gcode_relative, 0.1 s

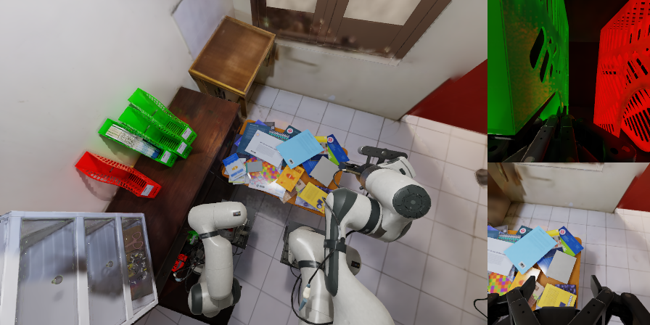R 348 -278 399, 49 -1 -87, 0 -100 2, 89. L -305 621 -133, 10 100 1, -100 10 -1, 3. Camera 67 1 1128, 24 22 -95, 29 -95 -15

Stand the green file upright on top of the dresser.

T2 G91 G1 X-2.7 Y-8.1 Z0.1 A-0.1 B-0.1 C-0.1 S0.1
